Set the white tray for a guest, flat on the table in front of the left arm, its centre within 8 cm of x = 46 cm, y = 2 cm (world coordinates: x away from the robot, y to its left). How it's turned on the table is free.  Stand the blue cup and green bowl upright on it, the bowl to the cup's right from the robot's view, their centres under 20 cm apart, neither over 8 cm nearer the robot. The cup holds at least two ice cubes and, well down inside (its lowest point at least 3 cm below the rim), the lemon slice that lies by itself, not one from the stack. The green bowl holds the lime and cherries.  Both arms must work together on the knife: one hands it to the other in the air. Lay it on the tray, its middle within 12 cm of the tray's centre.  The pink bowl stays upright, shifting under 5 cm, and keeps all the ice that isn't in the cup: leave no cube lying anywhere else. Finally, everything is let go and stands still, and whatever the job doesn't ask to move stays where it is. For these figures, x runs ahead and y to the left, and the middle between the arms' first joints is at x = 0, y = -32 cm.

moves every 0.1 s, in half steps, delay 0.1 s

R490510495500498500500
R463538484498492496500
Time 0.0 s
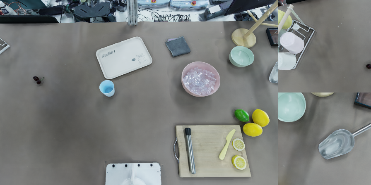C571 R705645330502600506595497530088 L308627343497599516598506482088

R424578462496482494500
R379618434495470490500
R337650399493460490500
R362624411494466492500
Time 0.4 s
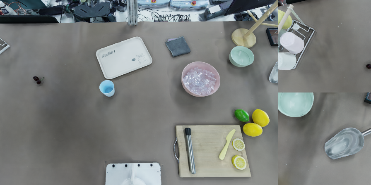C571 R697653326504600504593495536088 L308627343497599516598506482088

R340628384494460494500
R325624357494456498500
R358596380496464500500
R343590356496460504500
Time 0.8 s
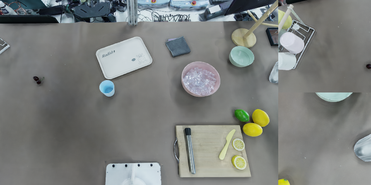C571 R678670313506600502585493551088 L308627343497599516598506482088

R342576340496460506500
R341564327495460510500
R354548334495464512500
R387530366495472510500
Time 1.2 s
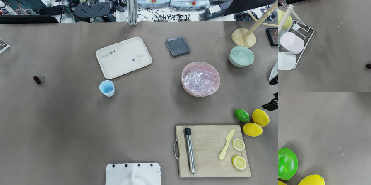C571 R659680294504600502576496565088 L308627343497599516598506482088

R425516408496482508500
R455506446498490506500
R477502471498494502500
R489500485
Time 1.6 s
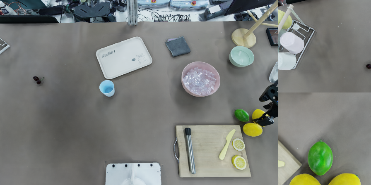C571 R648683282500600500570500572088 L308627343497599516598506482088

R494500494
R498500496
hold
hold
